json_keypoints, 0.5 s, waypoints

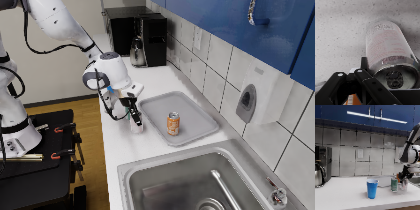R 525 -90 68, 26 -1 -96, 3 100 0, 59. Camera 392 -842 676, 24 79 -57, 95 -30 -1
{"arm": {"points": [493.3, -89.0, 183.6, 524.0, -129.4, 68.0, 526.2, -50.9, 67.8]}}

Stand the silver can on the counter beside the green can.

{"arm": {"points": [492.5, -88.8, 188.5, 522.3, -143.0, 72.6, 524.3, -36.0, 72.5]}}
